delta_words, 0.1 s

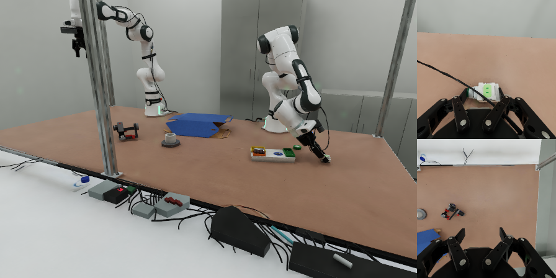R -778 7 1584, -8 100 0, -89 -7 46, 89. L 577 473 1101, 68 71 -20, -28 -1 -96, 80. Camera 487, 0 32 95, 100 0 0

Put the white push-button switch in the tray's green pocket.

R right 2 down 2 tipaway 0 close 4 L up 3 away 2 tipaway 0 close 40
